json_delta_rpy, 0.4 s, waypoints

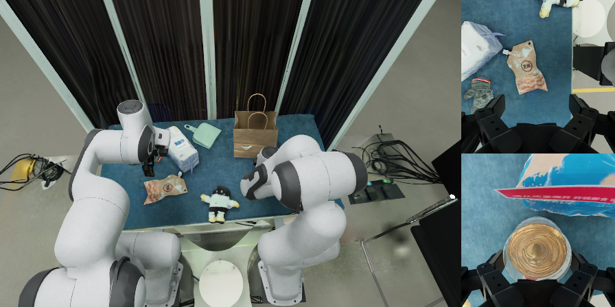R 332 -194 49, 1 0 -100, -4 -100 0, 82. L 325 250 309, -1 2 -100, -100 1 1, 85. Camera -191 -11 1220, 52 -3 -85, -3 -100 2

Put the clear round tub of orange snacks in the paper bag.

{"right": {"position": {"x": 3.7, "y": 4.2, "z": 135.5}, "rotation": {"roll": -0.1, "pitch": 0.7, "yaw": 0.1}, "grip": 0.82}}
